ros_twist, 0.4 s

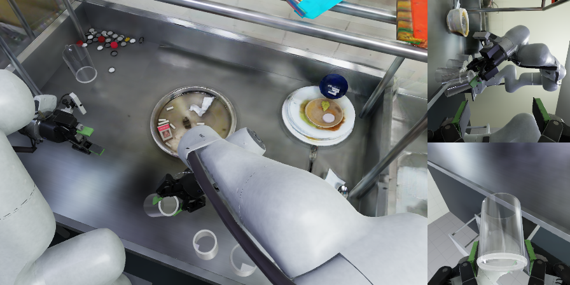R 263 228 140, -43 59 -69, 2 -76 -65, 63. L 333 449 256, -1 -100 1, 0 1 100, 87. Camera 1 -10 974, 51 18 -84, 33 -94 0

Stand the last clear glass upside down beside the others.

right_twist: {linear: {x: -0.049, y: -0.019, z: -0.071}, angular: {x: -0.69, y: -0.05, z: -0.03}}
right_gripper: {position: 0.022}
left_twist: {linear: {x: 0.001, y: 0.003, z: -0.002}, angular: {x: -0.01, y: 0.00, z: 0.00}}
left_gripper: {position: 0.087}
